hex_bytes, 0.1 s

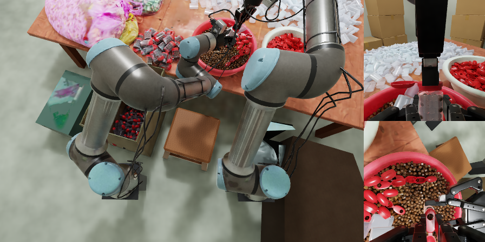R 258 764 702, -29 92 -26, -72 -39 -57, 17. L 244 803 689, 70 43 57, 63 1 -78, 37. Camera 999, 1 95 31, 100 -1 0

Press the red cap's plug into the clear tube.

7FE7FD80B800800800FFE800800800800800800FEB
